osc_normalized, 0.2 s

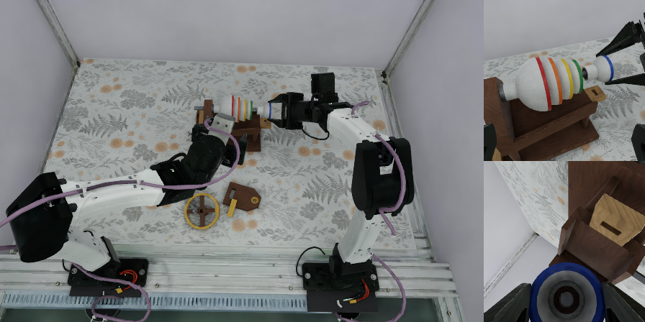R 444 -121 148, 42 72 -55, -79 -1 -61, 47. L 315 3 221, 89 -33 -31, -34 -94 0, 91. Camera -188 -18 956, 49 -2 -87, 1 -100 3

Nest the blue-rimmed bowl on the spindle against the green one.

[-0.001, 0.033, -0.003, 0.000, 0.000, 0.000, 0.11, 0.000, 0.000, 0.000, 0.000, 0.000, 0.000, -1.00]
